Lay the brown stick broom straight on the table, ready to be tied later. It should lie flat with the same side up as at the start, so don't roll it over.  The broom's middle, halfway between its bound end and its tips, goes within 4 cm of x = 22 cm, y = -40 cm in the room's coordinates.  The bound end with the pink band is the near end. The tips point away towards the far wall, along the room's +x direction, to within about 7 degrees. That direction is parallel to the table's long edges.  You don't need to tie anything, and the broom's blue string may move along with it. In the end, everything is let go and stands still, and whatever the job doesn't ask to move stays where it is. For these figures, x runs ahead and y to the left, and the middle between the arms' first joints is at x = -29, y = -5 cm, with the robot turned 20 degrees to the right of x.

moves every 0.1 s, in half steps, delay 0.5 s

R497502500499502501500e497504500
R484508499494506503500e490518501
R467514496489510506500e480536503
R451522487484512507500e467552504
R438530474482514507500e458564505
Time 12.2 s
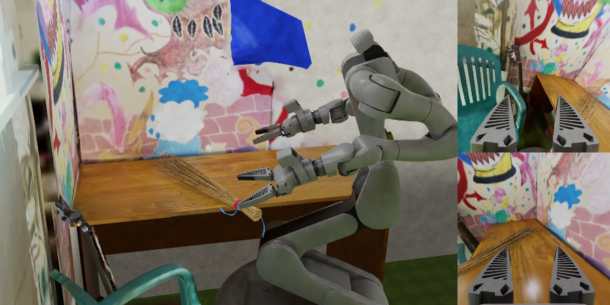C520 R526665744407536511513502599118e684623702 L508668617407536511500469595119e671625612

R425536456480514506500e448572510
R415538437480512506500e438578511
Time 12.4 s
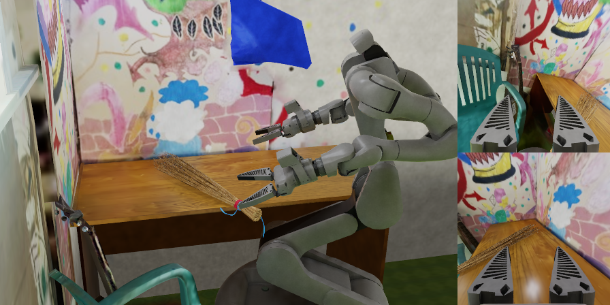C520 R526666744407536512514503599118e684624702 L508668617407536511500469595119e671625612

R410536418483508503500e428578512
R410532401486504500500e421578517
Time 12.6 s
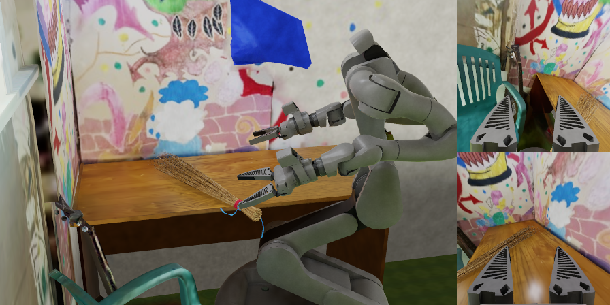C520 R523666744407535514517506598118e682626702 L508668617407536511500469595119e671625612

R413526386490500499500e415574519
R421520381497496497500e412566522
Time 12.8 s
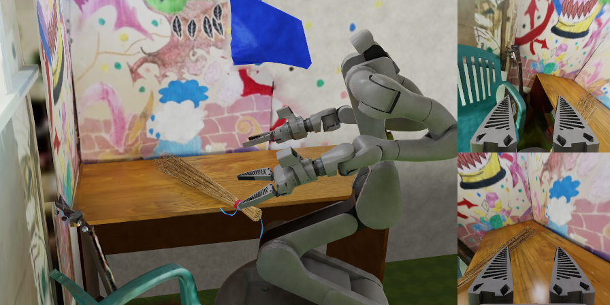C520 R516671741407534517523515596118e677634702 L508668617407536511500469595119e671625612

R433514384504494496500e411558524
R445510394510492496500e414550524
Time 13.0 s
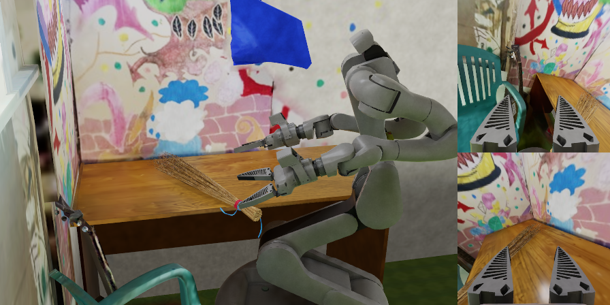C520 R508675733408534519527522594118e671641703 L508668617407536511500469595119e671625612

R457504411514494494500e418542522
R468502428516494496500e425534521
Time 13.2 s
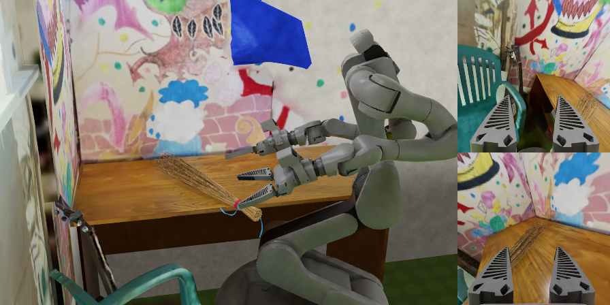C520 R500679723408536518529527592118e663649705 L508668617407536511500469595119e671625612

R475498446516494499500e439524518
R482498465514496500500e455516514
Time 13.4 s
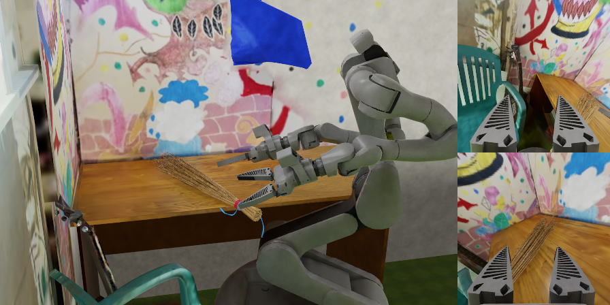C520 R493682710409538517528527592118e655655707 L508668617407536511500469595119e671625612

R489498480508498500500e470510510
R494500491e486504506
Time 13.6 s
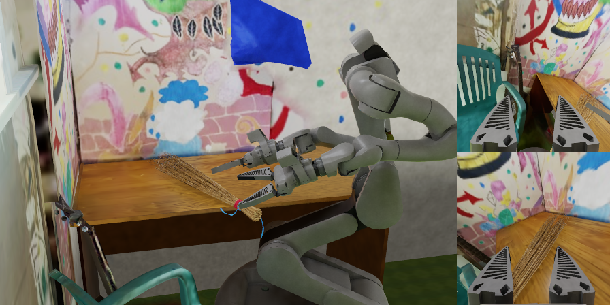C520 R488683699409539516527523594118e647659709 L508668617407536511500469595119e671625612

R500502497
R501504496
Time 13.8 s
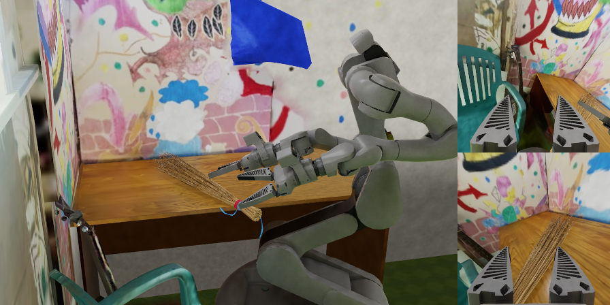C520 R486683692410540516525518595118e640662711 L508668617407536511500469595119e671625612

R501504496
R501504496
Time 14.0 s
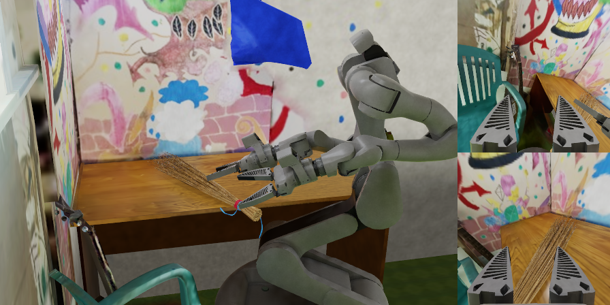C520 R484683689409539517524514596118e637664712 L508668617407536511500469595119e671625612

R501504499
hold
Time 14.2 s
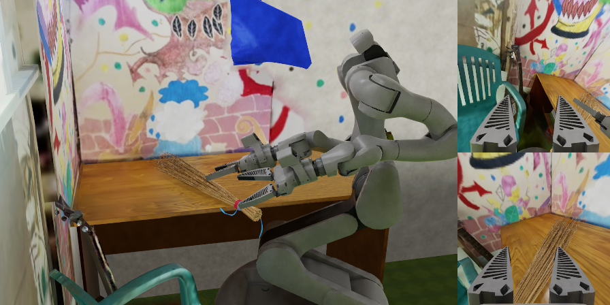C520 R484682689409538517524513596118e635664712 L508668617407536511500469595119e671625612

hold
hold
hold
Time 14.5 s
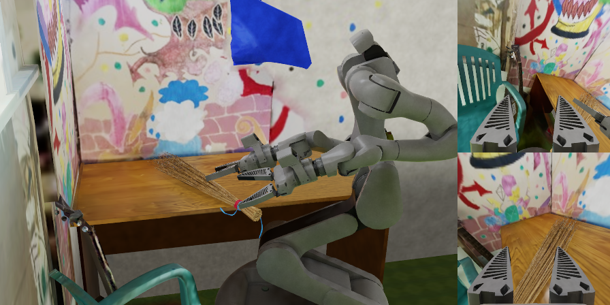C520 R484683689409539517524513596118e635664712 L508668617407536511500469595119e671625612

R504528501499500490500
R507550504497500483500
R504544510497500486500e509488458
R504536507497500489500e516484451
R507536501497500489500
R503530503499500490500
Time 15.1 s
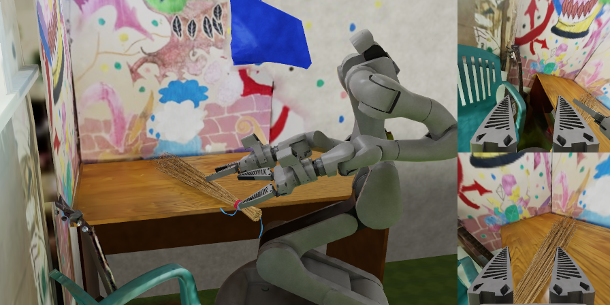C520 R484684688410540517524513596118e635664712 L508668617407536511500469595119e671625612

R500524506499500493500e497494480
R500516503e499494484
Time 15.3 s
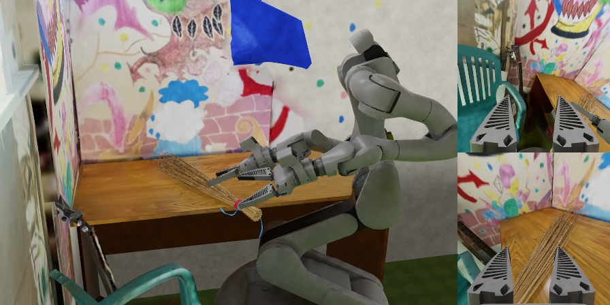C520 R484689689412545516524512596118e635664710 L508668617407536511500469595119e671625612

R501514504499502496500
R499512507
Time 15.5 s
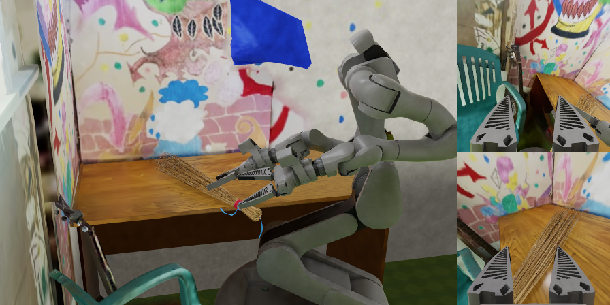C520 R485693689414549515524512596118e636662706 L508668617407536511500469595119e671625612

R499512507499500496500
R499510507
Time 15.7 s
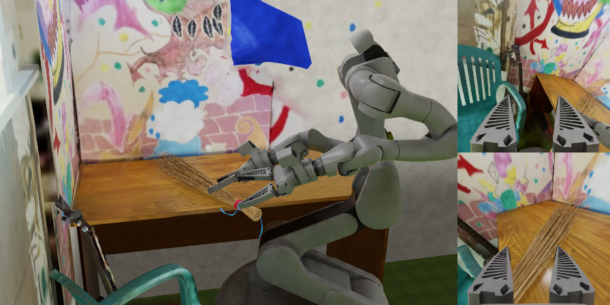C520 R485696689416552515524512596118e636662704 L508668617407536511500469595119e671625612

R497508503499500496500
R496506504
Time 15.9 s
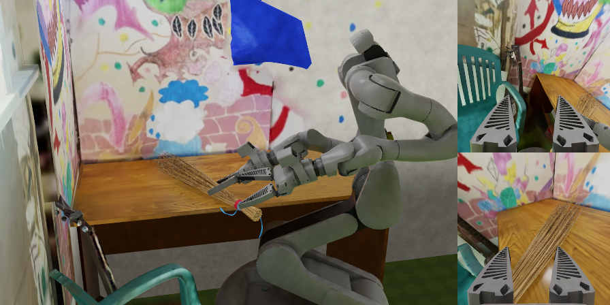C520 R486697688416553514524512596118e636661703 L508668617407536511500469595119e671625612

R496502504
R497500506
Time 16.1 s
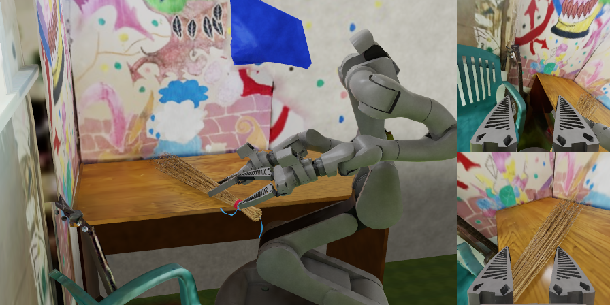C520 R486699689417554514524512596118e636661702 L508668617407536511500469595119e671625612

R499500504
R499500504
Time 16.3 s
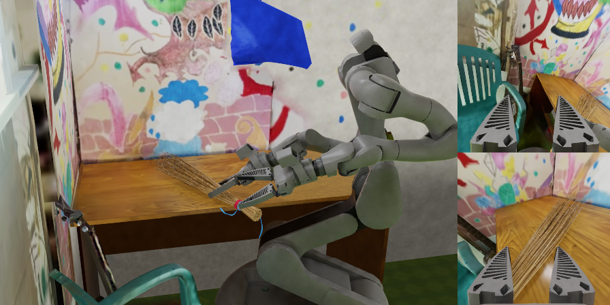C520 R486700689418555514524512596118e635661702 L508668617407536511500469595119e671625612

hold
hold
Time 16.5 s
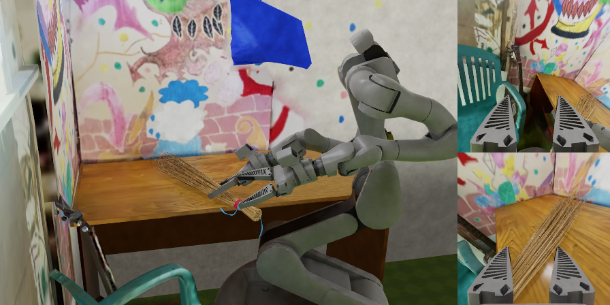C520 R486700689418556514524512596118e635661702 L508668617407536511500469595119e671625612

hold
hold
R499500501500500500460
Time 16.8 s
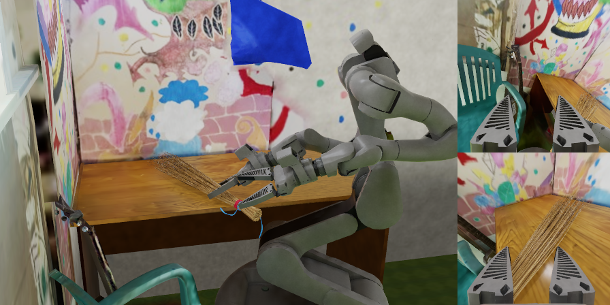C520 R486701689419556514524512596118e635661702 L508668617407536511500469595119e671625612

R500500500500500500460
R499500499500500500460
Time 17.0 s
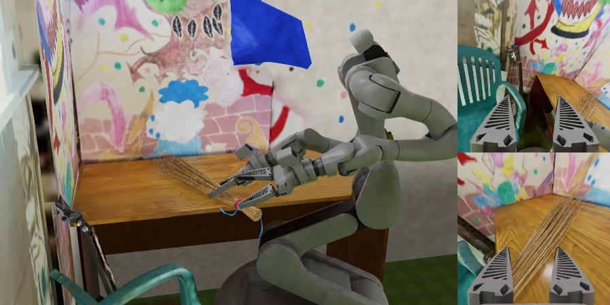C520 R486701689419556514525512596118e635661702 L508668617407536511500469595119e671625612

R500500500500500500460
R500498500500500500460
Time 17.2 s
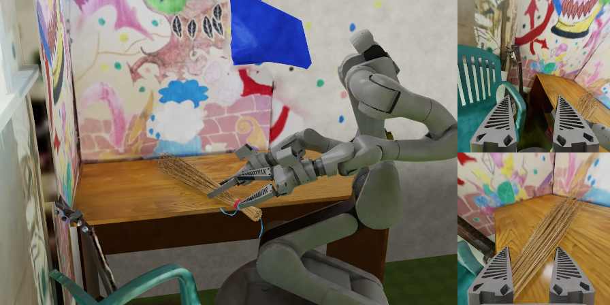C520 R486701689419556514525512596118e634661702 L508668617407536511500469595119e671625612

R500500500500500500460
R500500500500500500460
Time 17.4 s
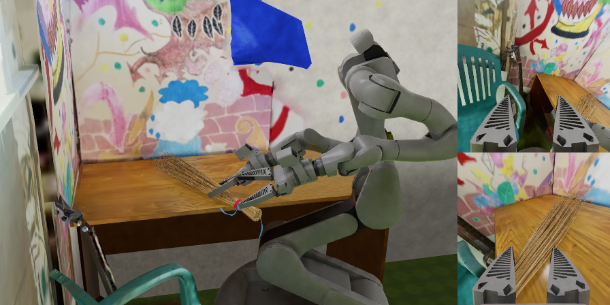C520 R486700689419556514525512596087e634661702 L508668617407536511500469595119e671625612

R500500500500500500460
R500480503501500504490
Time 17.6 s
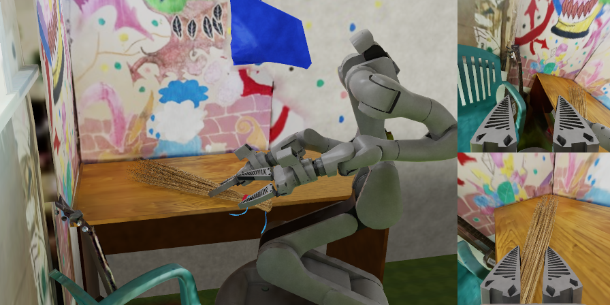C520 R486701689419556514525512596065e634661701 L508668617407536511500469595119e671625612

R501458504503498508490
R500446514503490508460
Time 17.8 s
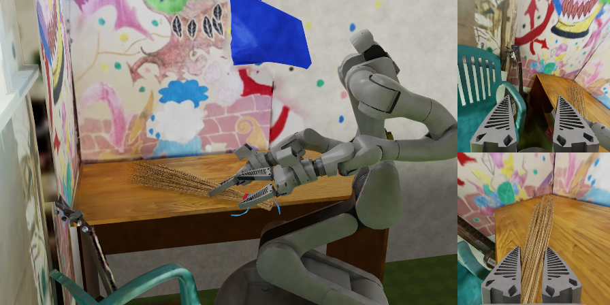C520 R485700689418556514525512596061e634661701 L508668617407536511500469595119e671625612

R498444527504484510460
R498468518501488507460
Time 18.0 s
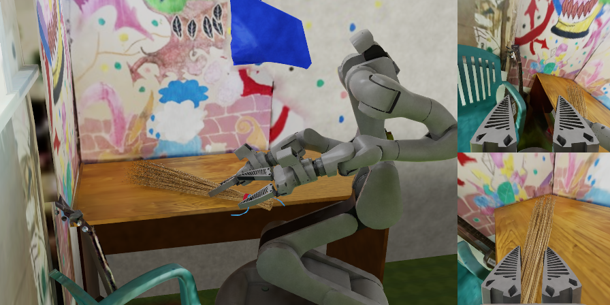C520 R485700689418556514525512596061e634661701 L508668617407536511500469595119e671625612

R501492504501496501460e507500504
Re503496492
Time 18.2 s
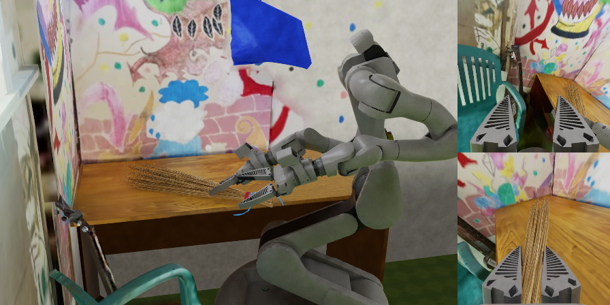C520 R485698689418555514524512596055e635661702 L508668617407536511500469595119e671625612

hold
hold
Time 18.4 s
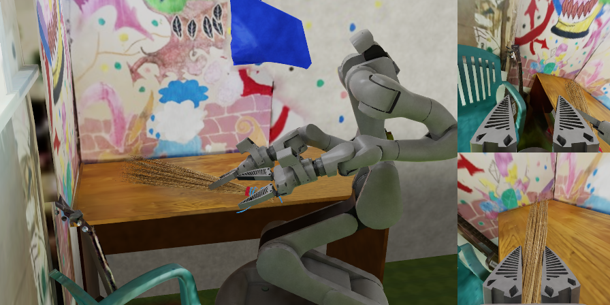C520 R485692691415552511520512597054e636662705 L508668617407536511500469595119e671625612

hold
hold
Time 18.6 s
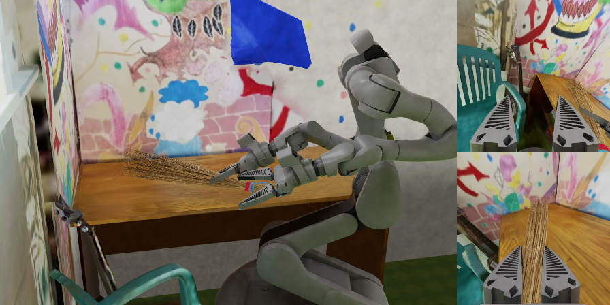C520 R485690693414550508517512598054e636663708 L508668617407536511500469595119e671625612

hold
hold
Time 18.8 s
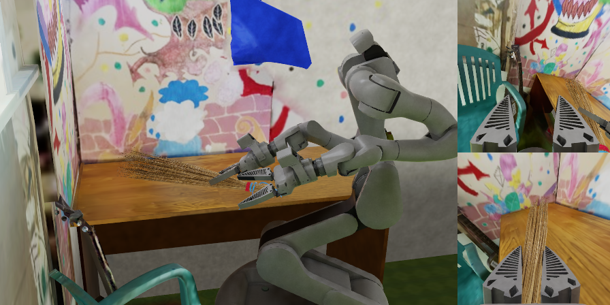C520 R485690693414551508517512598054e636662707 L508668617407536511500469595119e671625612

hold
hold
hold
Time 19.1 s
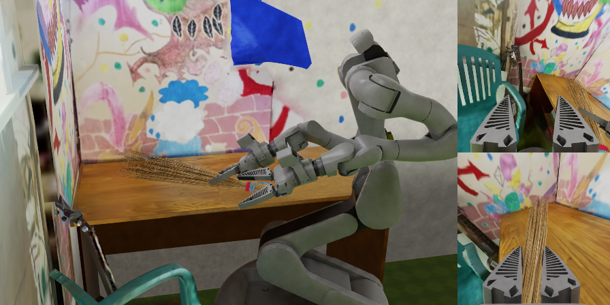C520 R485690693414551508517512598054e636662707 L508668617407536511500469595119e671625612

hold
R498500530500490500490
R498500558500478500490
R503500542501484501490
R503502537501484501490
R500502554499478499490
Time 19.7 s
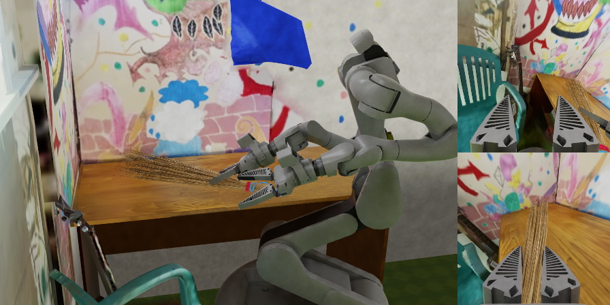C520 R485690693414551509517512598054e636663708 L508668617407536511500469595119e671625612

R500500559501480499490
R501502552501478499490
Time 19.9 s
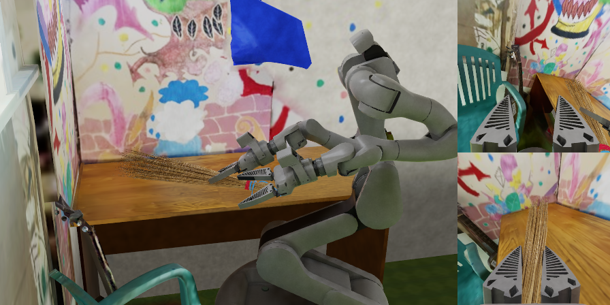C520 R484690697414550504512512599054e637663711 L508668617407536511500469595119e671625612

R498502561500474500490
R500504559503476500490
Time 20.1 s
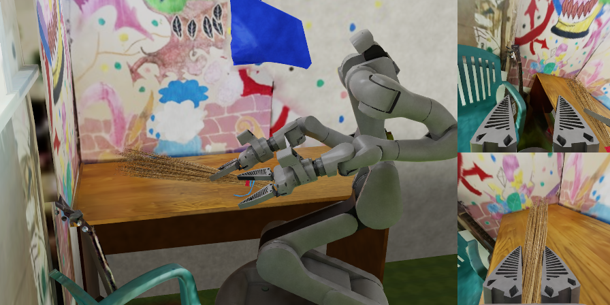C520 R484690701413550499506512599054e637664717 L508668617407536511500469595119e671625612

R498512555503478497490
R497516551500480497490
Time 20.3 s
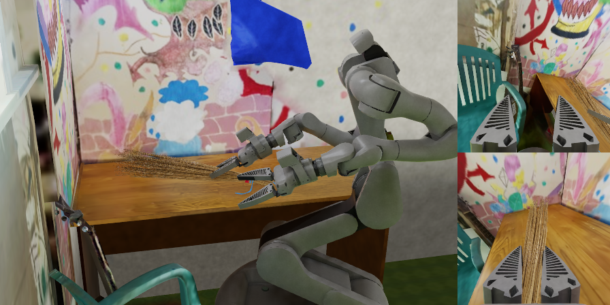C520 R484690708414550493499512599054e636665724 L508668617407536511500469595119e671625612

R494514551501484499490
R496506530500490500490
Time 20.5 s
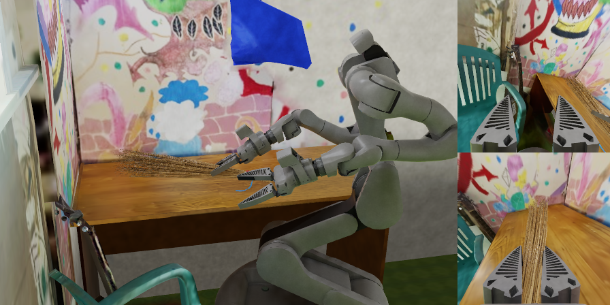C520 R484689713415550486491513599054e635665732 L508668617407536511500469595119e671625612

R496506521501494499490
R493510518501494499490
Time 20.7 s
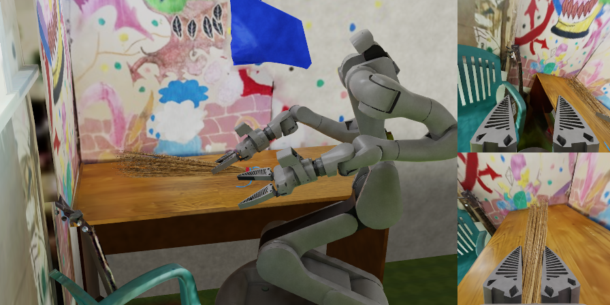C520 R484690719417551479483512598054e634664741 L508668617407536511500469595119e671625612

R493510521501494499490
R493506518500494500490
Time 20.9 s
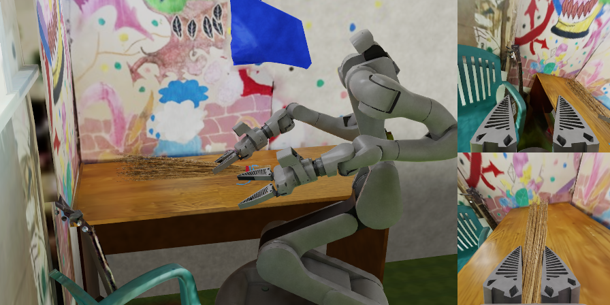C520 R484693724419552474476512596054e633662748 L508668617407536511500469595119e671625612

R493502516
R493498513500498500490
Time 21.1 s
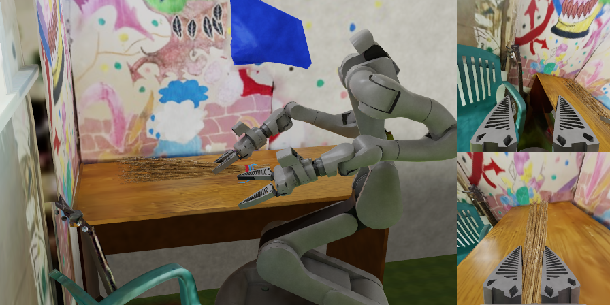C520 R484694727420553471473512596054e633661752 L508668617407536511500469595119e671625612

R494500508
R496504504
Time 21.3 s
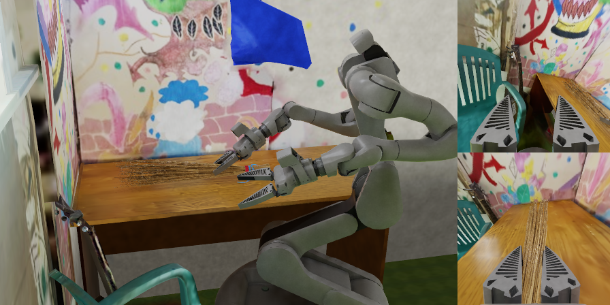C520 R484696729422554470471512595054e632660754 L508668617407536511500469595119e671625612

R497508503500500497490
R497508500
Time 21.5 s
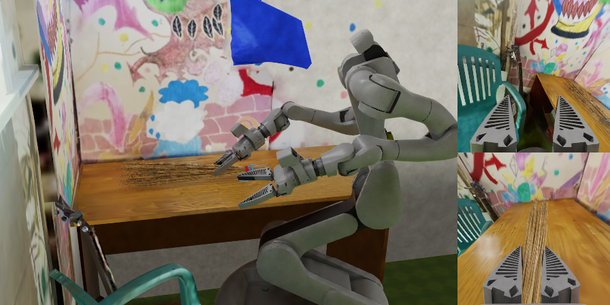C520 R484697730423555468469512594054e631659756 L508668617407536511500469595119e671625612

R497508500
R497504500
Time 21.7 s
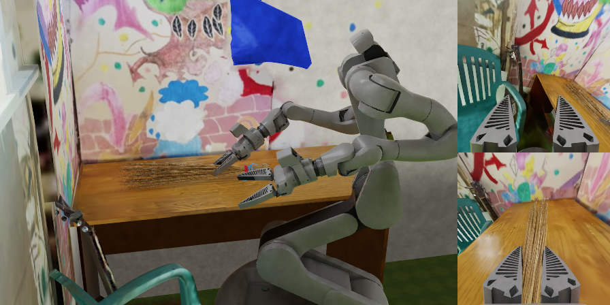C520 R484697731423555468469512594054e631659757 L508668617407536511500469595119e671625612

hold
hold
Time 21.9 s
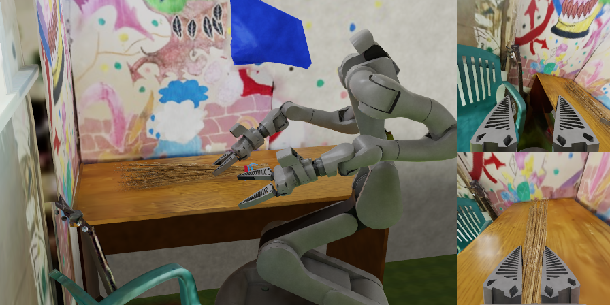C520 R484698731423555468469512594054e631659757 L508668617407536511500469595119e671625612

hold
hold
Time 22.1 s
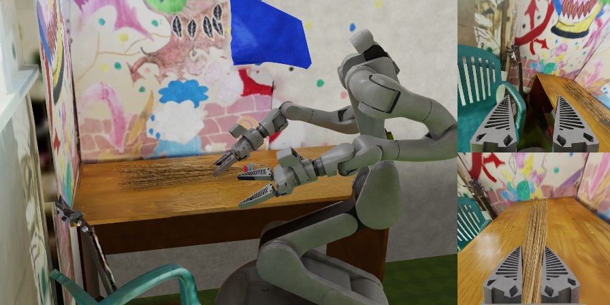C520 R484699731423556468469512594054e630659758 L508668617407536511500469595119e671625612

hold
hold
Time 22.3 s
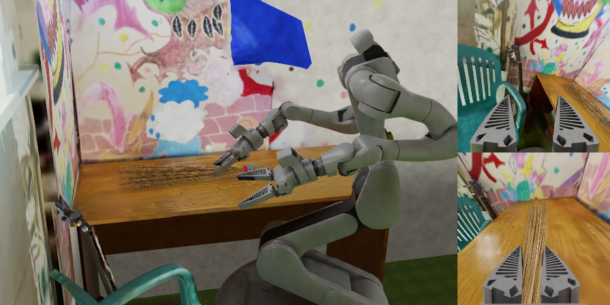C520 R483699731423556468469512594054e630659758 L508668617407536511500469595119e671625612

hold
R500504500501500499540
R500504500501500499540
R501504501500500500540
R500500503500500500535
R500498500500500500526
R499498499500500500513
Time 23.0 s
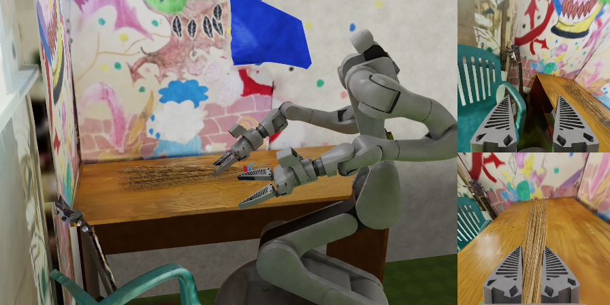C520 R483699731423556468469512594056e630659758 L508668617407536511500469595119e671625612

hold
hold
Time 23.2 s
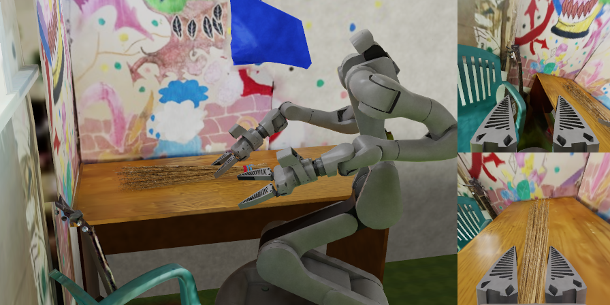C520 R483699731424556468469512594089e630659758 L508668617407536511500469595119e671625612

hold
hold
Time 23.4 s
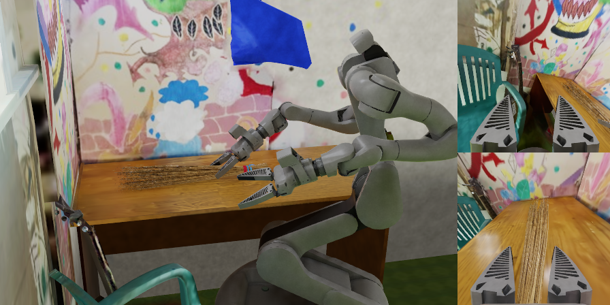C520 R483699731424556468469512594112e630659758 L508668617407536511500469595119e671625612

R503466500497500508500
R507432501494502517500
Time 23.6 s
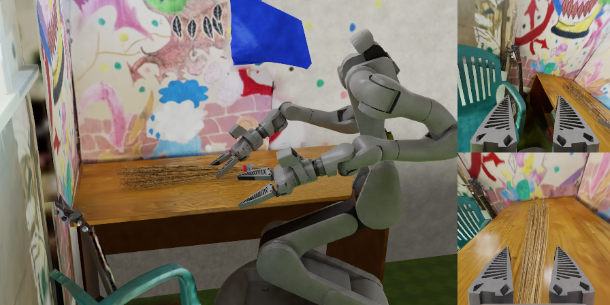C520 R483699731424556468469511594118e630659758 L508668617407536511500469595119e671625612

R517422500491502523500
R528428497490502521500
R541438504491502520500
R547444507493502521500
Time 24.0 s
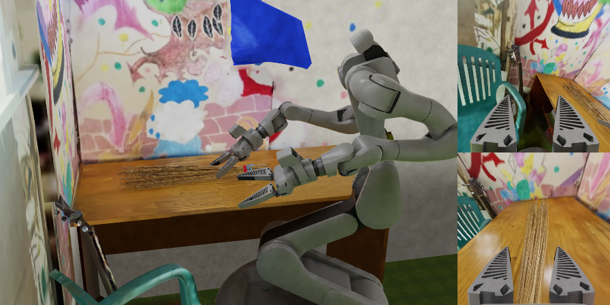C520 R483699732424556468469511594118e630659758 L508668617407536511500469595119e671625612

R533472504497502511500
R514496503
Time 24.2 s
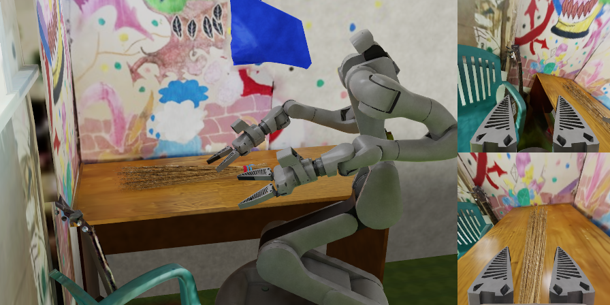C520 R484690732419549468469511594118e634658757 L508668617407536511500469595119e671625612

R501498504
R500500506
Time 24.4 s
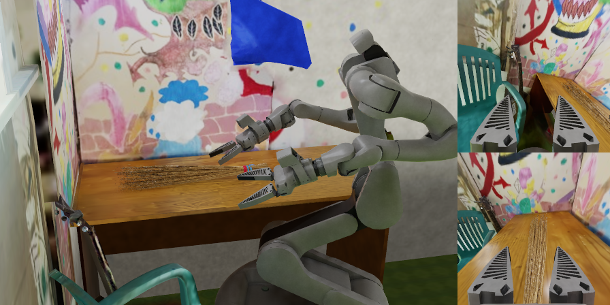C520 R487683732416542467469512594118e641657755 L508668617407536511500469595119e671625612

R500500506
R500500506
